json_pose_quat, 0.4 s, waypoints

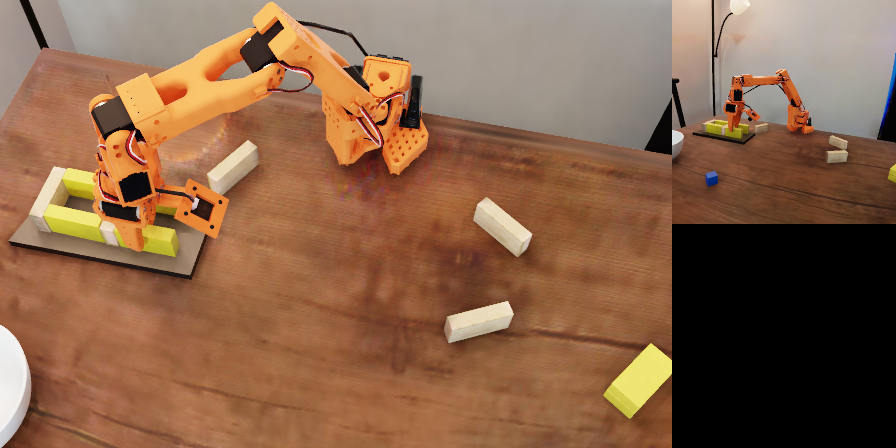R 171 -196 44, 1 -3 -100, -100 0 -1, 22. Camera 529 74 700, -52 -11 -84, -21 98 0
{"arm": {"position": [0.171, -0.196, 0.044], "rotation": [0.008, 0.708, -0.706, 0.013], "gripper": 0.022}}

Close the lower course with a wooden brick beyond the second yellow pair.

{"arm": {"position": [0.180, -0.161, 0.067], "rotation": [0.007, 0.747, -0.665, 0.008]}}
